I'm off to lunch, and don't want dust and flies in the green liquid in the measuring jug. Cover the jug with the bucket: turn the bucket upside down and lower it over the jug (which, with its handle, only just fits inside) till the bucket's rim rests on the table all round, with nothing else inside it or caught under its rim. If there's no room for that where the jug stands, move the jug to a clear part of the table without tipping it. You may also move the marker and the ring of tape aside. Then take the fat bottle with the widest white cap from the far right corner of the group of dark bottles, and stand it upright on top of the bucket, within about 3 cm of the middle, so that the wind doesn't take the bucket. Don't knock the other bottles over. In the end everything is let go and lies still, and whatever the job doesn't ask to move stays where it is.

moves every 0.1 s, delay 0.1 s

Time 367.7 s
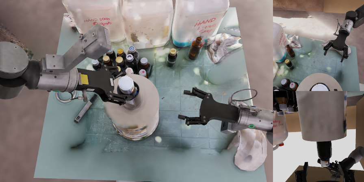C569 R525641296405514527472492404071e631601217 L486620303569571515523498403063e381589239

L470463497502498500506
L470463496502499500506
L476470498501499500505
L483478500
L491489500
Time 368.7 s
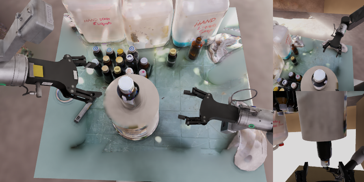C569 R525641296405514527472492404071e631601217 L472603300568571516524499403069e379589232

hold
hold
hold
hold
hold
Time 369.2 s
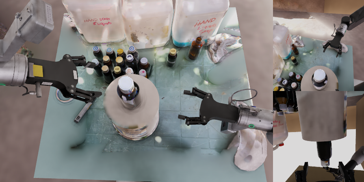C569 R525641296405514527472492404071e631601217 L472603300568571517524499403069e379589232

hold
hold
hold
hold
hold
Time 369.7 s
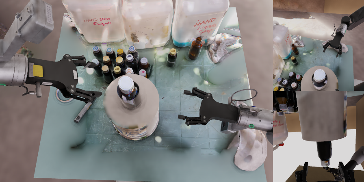C569 R525641296405514527472492404071e631601217 L472603300568571517524499403069e379589232

done
